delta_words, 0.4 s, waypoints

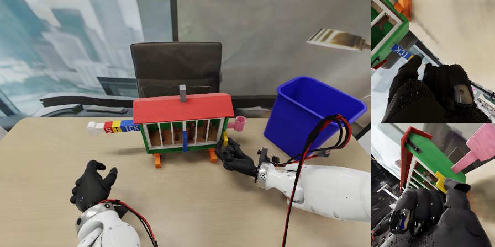R 140 501 390, -10 0 99, 99 -1 10, 8, tips -14 -143 199, -11 -153 191, -21 -125 110, -6 -125 109, 8 -117 98. L -236 474 265, 27 32 91, -96 6 27, 22, tips -12 128 204, -3 156 196, -19 123 108, -9 124 94, 8 116 92. Camera 612, 0 72 69, 100 0 0

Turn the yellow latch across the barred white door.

R right 1 up 2 away 1 tipaway 2 tipright 15 close 8t500500500i500500500 L right 0 open 2t501501500i500499500r500500500
